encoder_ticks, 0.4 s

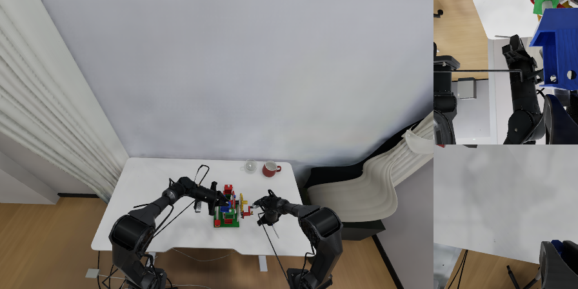R joints 24 108 -49 -17 43 15, 255 -234 139, -4 -23 -97, 40 -90 19, 10. L joints -22 98 -62 -65 54 -70, 279 8 317, -2 -80 -59, 100 -6 4, 11. Camera -63 62 1103, 66 -1 -75, 1 -100 2
2322,3282,1491,1860,2541,2221,10,1797,3167,1342,1311,2664,1254,11

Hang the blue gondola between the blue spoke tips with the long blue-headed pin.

2307,3264,1483,1910,2553,2257,0,1808,3236,1291,1222,2675,1286,0
